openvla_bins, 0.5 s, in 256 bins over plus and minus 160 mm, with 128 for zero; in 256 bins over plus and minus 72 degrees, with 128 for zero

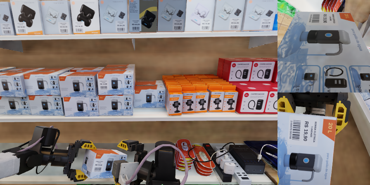R -67 234 603, -85 -7 52, 13 -99 8, 93. L -179 253 661, 91 22 35, 16 -97 19, 80. Camera 577, 0 -96 -26

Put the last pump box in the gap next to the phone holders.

128 128 128 128 128 128 255 128 128 128 128 128 128 110
